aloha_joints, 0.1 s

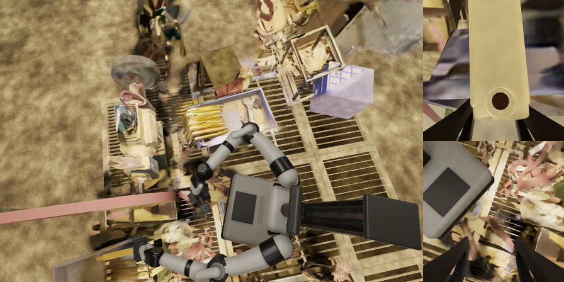R joints -67 42 -61 -113 15 14 -80, 354 40 600, -33 37 -87, 74 67 1, 49. L joints -69 28 -59 -40 -75 -33 -31, 652 341 535, 55 27 -79, -44 90 0, 41. Camera 305 63 1779, 6 -30 -95, -98 -21 0
[-1.197, 0.488, -1.029, -0.699, -1.310, -0.573, -0.538, 0.45, -1.166, 0.727, -1.062, -1.969, 0.267, 0.238, -1.389, 0.54]

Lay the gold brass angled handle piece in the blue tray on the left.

[-1.269, 0.600, -1.147, -0.869, -1.144, -0.544, -0.621, 0.46, -1.166, 0.727, -1.062, -1.969, 0.267, 0.238, -1.389, 0.56]
